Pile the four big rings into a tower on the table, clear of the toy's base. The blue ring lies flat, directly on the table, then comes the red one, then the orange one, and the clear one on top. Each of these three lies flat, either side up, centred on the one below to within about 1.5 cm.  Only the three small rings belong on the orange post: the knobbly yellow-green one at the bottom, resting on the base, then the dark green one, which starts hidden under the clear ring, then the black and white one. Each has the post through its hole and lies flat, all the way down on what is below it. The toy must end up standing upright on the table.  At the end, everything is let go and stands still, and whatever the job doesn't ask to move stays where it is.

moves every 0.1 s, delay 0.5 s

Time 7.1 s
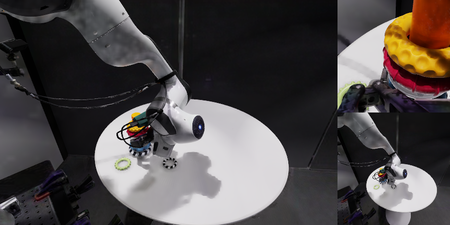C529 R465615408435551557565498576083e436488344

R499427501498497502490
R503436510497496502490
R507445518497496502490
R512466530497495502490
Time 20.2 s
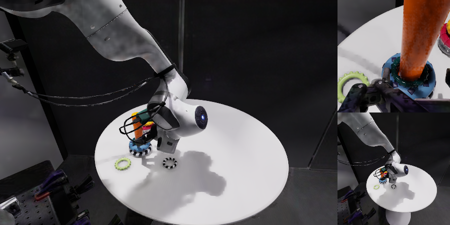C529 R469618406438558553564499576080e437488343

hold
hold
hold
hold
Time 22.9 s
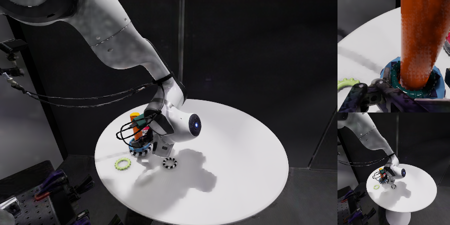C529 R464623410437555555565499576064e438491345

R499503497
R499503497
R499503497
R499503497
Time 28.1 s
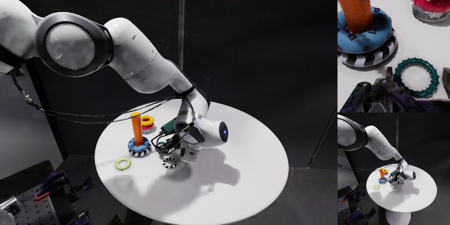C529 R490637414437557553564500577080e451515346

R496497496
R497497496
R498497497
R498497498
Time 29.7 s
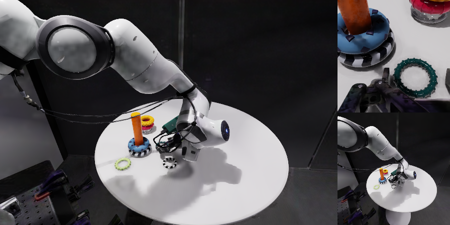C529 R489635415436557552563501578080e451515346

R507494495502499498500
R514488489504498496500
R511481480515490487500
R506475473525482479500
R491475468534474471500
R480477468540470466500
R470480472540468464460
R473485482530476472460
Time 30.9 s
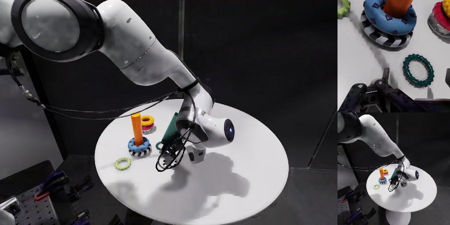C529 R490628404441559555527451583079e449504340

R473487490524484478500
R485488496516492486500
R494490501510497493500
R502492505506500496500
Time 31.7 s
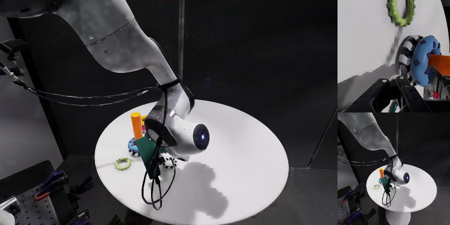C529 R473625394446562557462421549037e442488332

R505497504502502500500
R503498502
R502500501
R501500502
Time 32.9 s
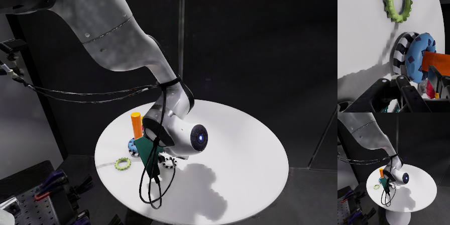C529 R474623396448560561461420546037e442487330

R490515513
R488517511
R487518509
R490516506
R493512502
R495509500
R497508500
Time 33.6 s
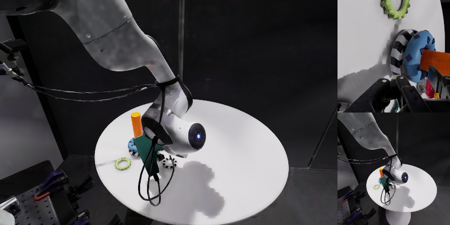C529 R473624399448560561461420546037e442487331

R497507500
R497507500
R497507500500499500476
R497506500500499500476
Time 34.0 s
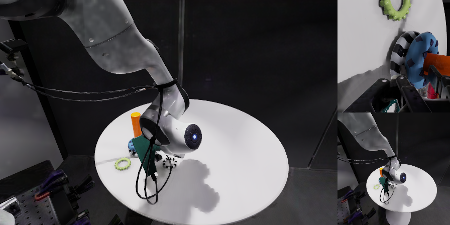C529 R471626401448560561462420546037e443488332

R499504500500500500478
R500503500500500500486
R500503500500500500486
R500503499500500500486
R500503499
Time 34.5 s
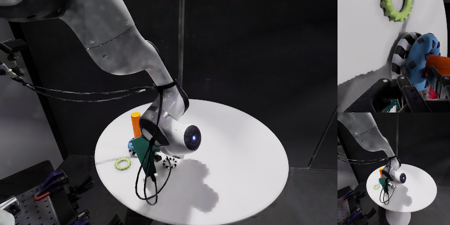C529 R470627401448560561462420546027e443489332

R499503499
R499503499
R499503499
R499503499
R499503499
R499503499
R499503499
R499503499
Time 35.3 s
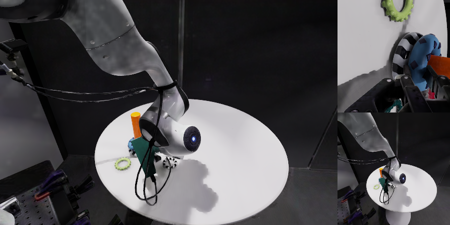C529 R470627401448560561462420546027e443488332

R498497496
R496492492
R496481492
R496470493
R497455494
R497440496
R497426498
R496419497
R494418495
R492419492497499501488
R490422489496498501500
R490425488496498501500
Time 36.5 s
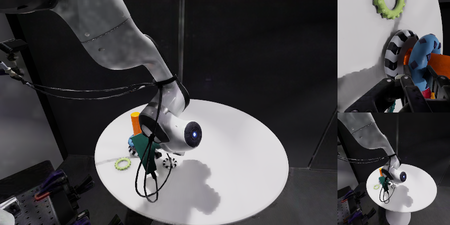C529 R472616402449559563461419544026e438483331

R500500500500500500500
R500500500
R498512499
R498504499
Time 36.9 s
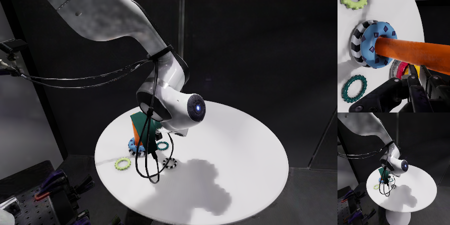C529 R473596404449558563461419543013e430474328

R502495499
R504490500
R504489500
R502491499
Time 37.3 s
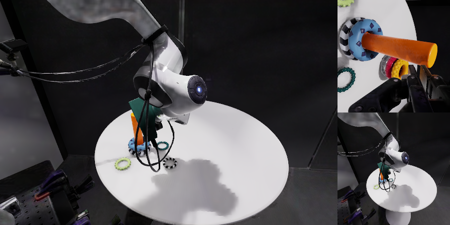C529 R473594404449559563461419543013e427471327

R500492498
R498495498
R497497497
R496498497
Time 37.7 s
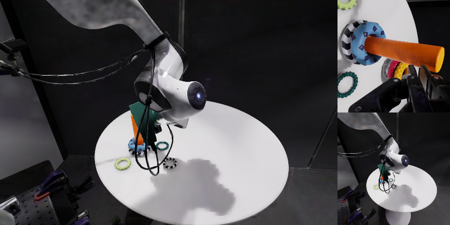C529 R473595404449558563460419543013e428472327

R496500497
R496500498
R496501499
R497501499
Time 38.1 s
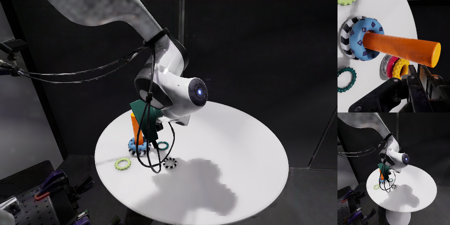C529 R474593405450559564460419543013e427472327

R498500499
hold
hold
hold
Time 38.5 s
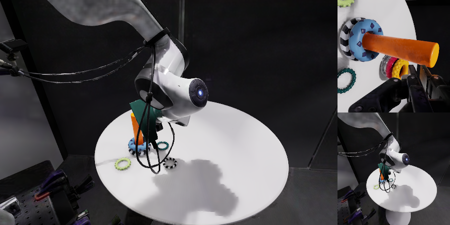C529 R473593404449558564461418543013e427472327

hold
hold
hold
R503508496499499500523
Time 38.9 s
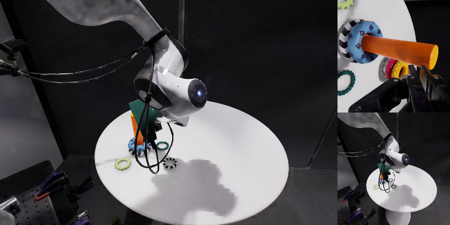C529 R473593404449558564461418543013e427472327

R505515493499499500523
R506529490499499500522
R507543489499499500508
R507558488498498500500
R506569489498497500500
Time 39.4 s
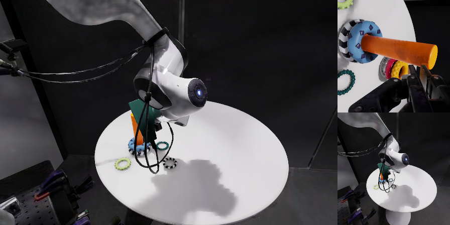C529 R473593404449558564461418543014e427472326

R506568491499497500500
R509563493500497499500
R511551496
R512540498
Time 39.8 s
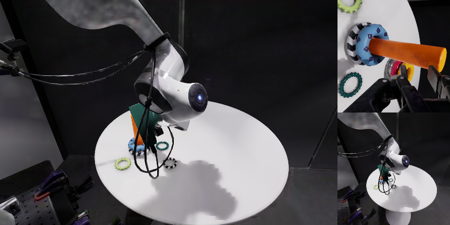C529 R473599401449559563462419545036e430474327

R512527500
R511517502
R510512502
R510510502
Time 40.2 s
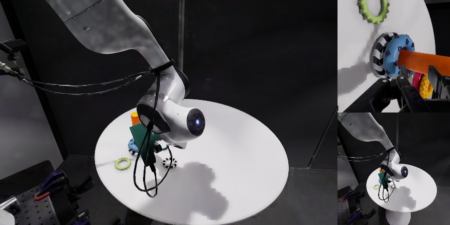C529 R472616397448560560463420547036e437481329

R509510502
R508510502
R507510502
R504509502
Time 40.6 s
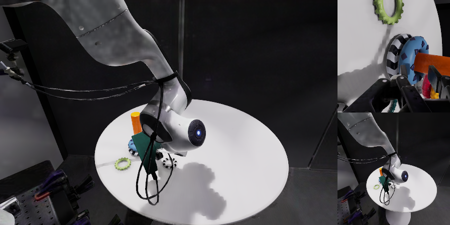C529 R472620397448560560462420547036e440484330

R502506502
R500503502
R499499502
R498496502
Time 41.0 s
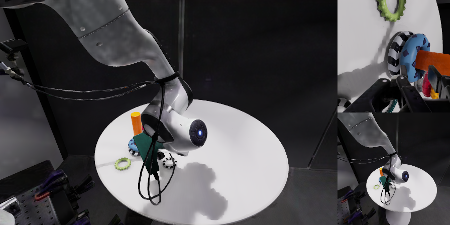C529 R474621397448560561461420546036e441485330

R498495501
R498496500
R499496499
R499496499
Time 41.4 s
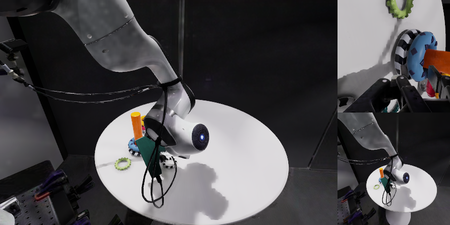C529 R475624397448560561460420545036e443487330

R499496499
R499496500
R499496500
R499497500
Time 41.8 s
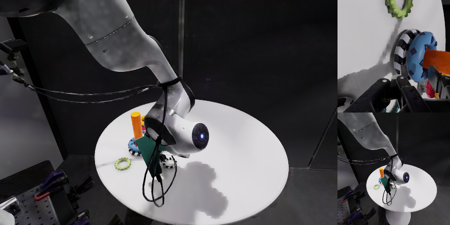C529 R475624397448560560460420545036e443488331

R498499499
R497500499
R497500499
R497500499
hold
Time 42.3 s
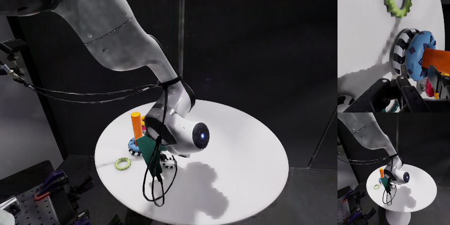C529 R475623397448560561460420545036e442487331

hold
hold
hold
hold
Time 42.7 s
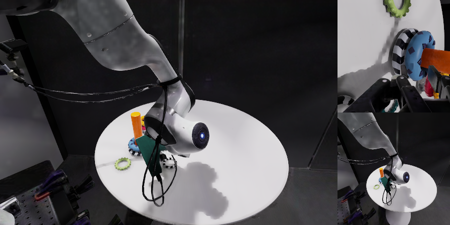C529 R475623397448560561460420545036e442487331

hold
hold
R498506503
R496510506
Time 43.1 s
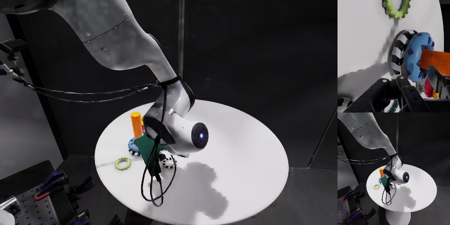C529 R474622397448560561461420545036e442487331

R493513508
R491516511
R491517512
R492517512
R496515509
R499513506
R501511503
R502509503
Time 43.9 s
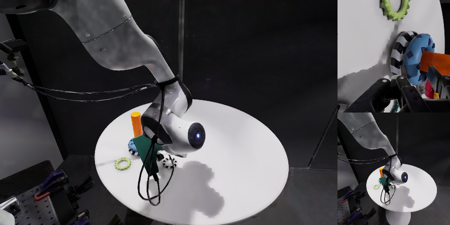C529 R472624399448560561461420546036e442487332

R502509503
R502508503
R503506503501499500477
R504504503501499500477
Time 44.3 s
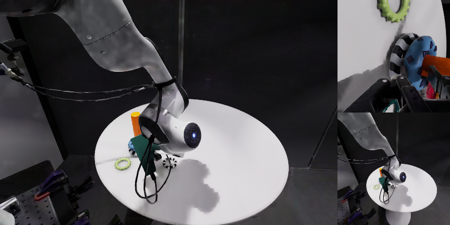C529 R470626400448560560461420546036e442488333

R505501503501500500478
R504501502501500500486
R502501500500500500486
R501501499500500500486
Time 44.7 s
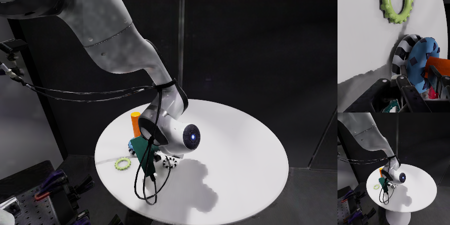C529 R470627400448561560461420546035e442488333

hold
hold
R498495495
R496489492
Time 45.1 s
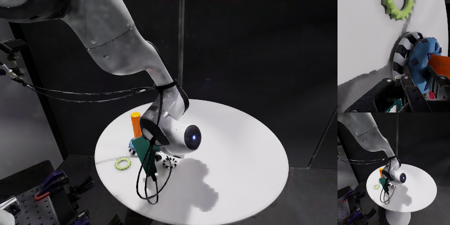C529 R471628401448560560461420546027e443489333

R496477493
R496466493
R495454495
R493445495
R490441494
R487441492497499502490
R484442490497499502490
R484444489496499502490
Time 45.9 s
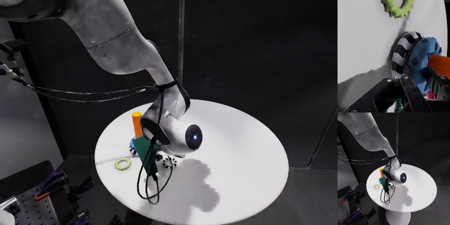C529 R472625402449560561460420545027e442487332

R483446488496499502490
R483447487496499502490
R483448487496500502490
R484448486496500502490
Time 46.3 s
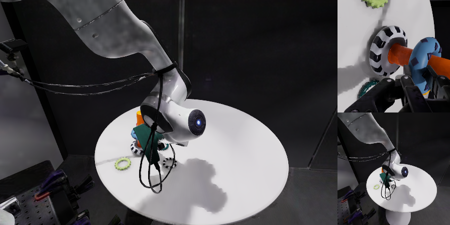C529 R474611404449559563460419543027e437481330

R483448486496500502490
R483448486496500502490
R472450493495502501490
R461452500495505501490
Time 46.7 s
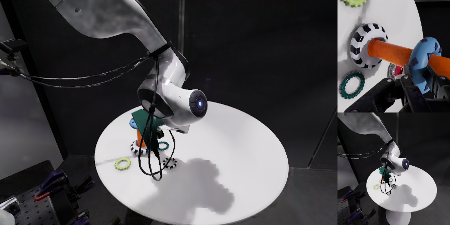C529 R474598404449559563460419543027e430474328

R440464513494510500490
R423474527494514500490
R416499536493519499490
R416519537492521498490
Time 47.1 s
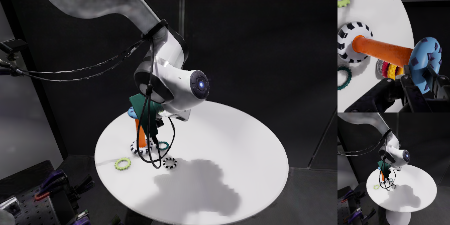C529 R473586404449558563460419543027e422469325

R429542529491523498490
R443558522491524499490
R461571514492523499490
R474580510493521499490
